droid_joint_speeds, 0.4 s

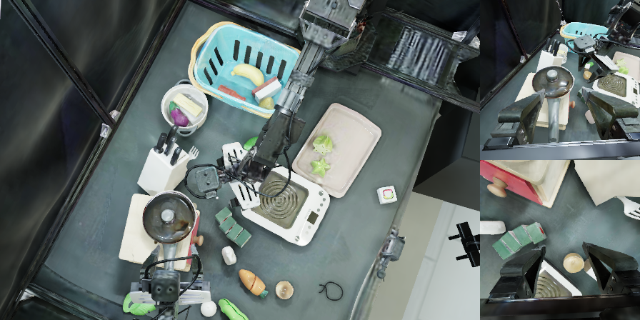R joints -3 25 1 -23 50 58, 85 33 60, 31 25 -92, 66 -75 2, 62. L joints 25 -56 70 -2 7 1, 113 219 200, 37 -85 -38, -91 -41 1, 62. Camera -47 257 1250, 11 -24 -96, -91 -41 0

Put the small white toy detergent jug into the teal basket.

[0.04, 0.06, -0.41, 0.13, 0.23, -0.15, 0.00, 0.28, -0.04, -0.05, -0.15, 0.10, 0.14, 0.00]
